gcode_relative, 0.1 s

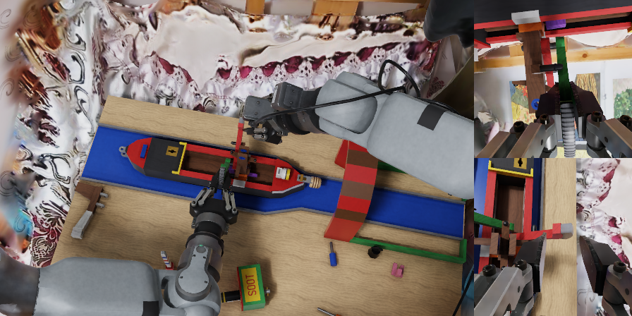R 616 49 306, 33 47 -82, 94 -16 29, 33. L 530 97 249, 93 -14 -35, 16 99 3, 10. Camera 106 59 1290, 40 1 -92, 3 -100 0

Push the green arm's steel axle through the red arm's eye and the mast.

T1 G91 G1 X-0.7 Y0.0 Z-0.2 A0.0 B0.0 C0.0 S34.0
T2 G91 G1 X-0.4 Y-1.3 Z0.2 A0.0 B0.0 C0.0 S0.0
